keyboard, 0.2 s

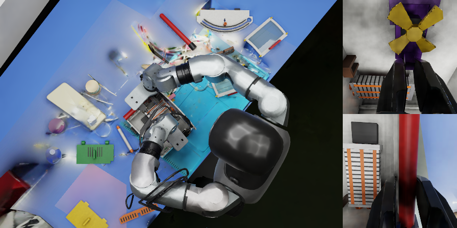R -80 1153 262, -19 96 -19, -69 1 72, 17. L -35 1175 172, -13 99 11, -72 -2 -69, 9. Camera 1206, 0 98 18, 100 0 0

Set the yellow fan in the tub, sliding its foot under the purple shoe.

R> x17 L> a2 r2 w2 q1 j1 x9
